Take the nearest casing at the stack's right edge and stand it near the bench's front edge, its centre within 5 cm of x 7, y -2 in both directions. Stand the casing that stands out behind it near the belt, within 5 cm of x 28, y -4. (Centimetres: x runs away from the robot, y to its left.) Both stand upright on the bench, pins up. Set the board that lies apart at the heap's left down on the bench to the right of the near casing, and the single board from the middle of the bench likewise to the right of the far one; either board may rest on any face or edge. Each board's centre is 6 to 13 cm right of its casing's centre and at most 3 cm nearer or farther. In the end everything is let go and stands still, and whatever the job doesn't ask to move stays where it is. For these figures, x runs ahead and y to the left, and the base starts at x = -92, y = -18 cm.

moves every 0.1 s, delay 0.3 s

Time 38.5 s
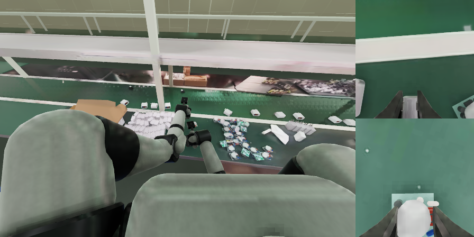C546 R520662356489586549598500521032e545613256 L511652408514574566598500479013e489586299

R500504500e501504499 L498504500e499506499
R501503500e500505499 L499503500e499506499
R500504500e500505499 L498504500e499506499
R500504500e501504499 L499504500e499505499
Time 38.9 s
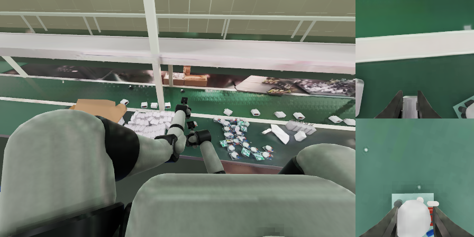C545 R523660356489586549598500522032e550610257 L514650408513574566598500481013e493584299

R500504500e501504499 L500504500e500505499
R500504500e500504499 L499505500e500506499
R500503500e500504499 L500503500e499505499
R500503500e501504499 L499504499e499505499
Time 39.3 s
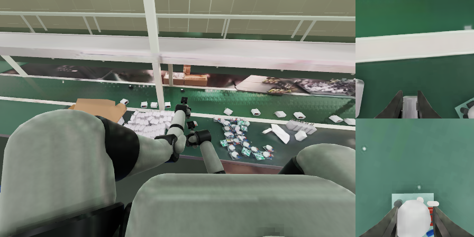C545 R523660356489586549598500522032e550610257 L513650408513574566598500481013e493583299

R500503500e501503499 L499503500e499505499
R500503500e501503499 L500503500e500504499
R500503500e500502499 L499502500e500503499
Re500501499 L500502499e499503499
